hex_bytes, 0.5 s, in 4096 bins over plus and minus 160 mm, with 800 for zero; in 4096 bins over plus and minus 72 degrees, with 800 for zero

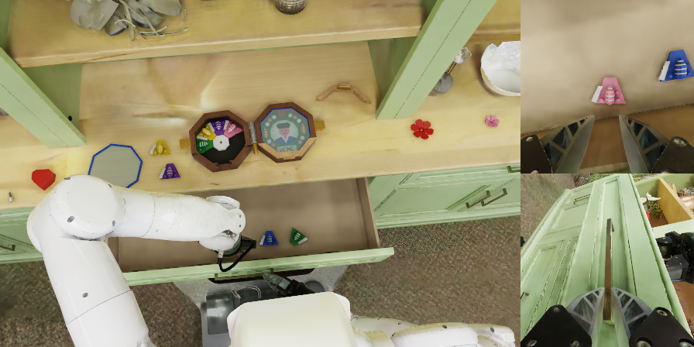R 22 1168 130, -81 19 55, -3 -96 29, 9. L -83 1136 194, 0 100 -1, 99 0 -11, 27. Camera 1233, 0 94 34, 100 0 0

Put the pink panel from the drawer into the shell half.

800800800800800800FFF7EE7FC8CE800800800ABB
